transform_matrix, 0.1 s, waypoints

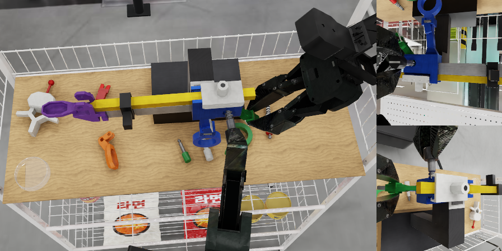R 547 -93 143, -2 66 -75, 100 2 -1, 18. L 488 -50 190, 98 -21 -1, 2 3 100, 22. Camera 239 38 774, 43 -3 -90, -8 -100 0
right matrix: -0.011 1.000 -0.021 0.547 0.747 0.022 0.664 -0.093 0.664 -0.008 -0.747 0.143; gripper: 0.018
left matrix: 0.208 0.016 0.978 0.488 0.978 0.026 -0.209 -0.050 -0.029 1.000 -0.010 0.190; gripper: 0.022

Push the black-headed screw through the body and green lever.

right matrix: -0.005 1.000 -0.017 0.546 0.754 0.015 0.657 -0.092 0.657 -0.009 -0.754 0.142; gripper: 0.000
left matrix: 0.197 0.016 0.980 0.486 0.980 0.025 -0.197 -0.045 -0.028 1.000 -0.011 0.191; gripper: 0.000
